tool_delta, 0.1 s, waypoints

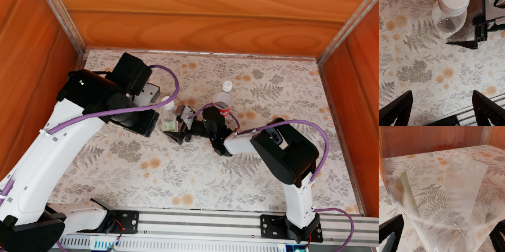R -57 717 354, -92 24 31, 33 2 94, 90. L -120 533 261, 12 96 24, 92 -2 -40, 62. Camera 779, 2 90 43, 100 -2 0

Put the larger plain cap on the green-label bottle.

R517500500502508496501 L500500500500500500501
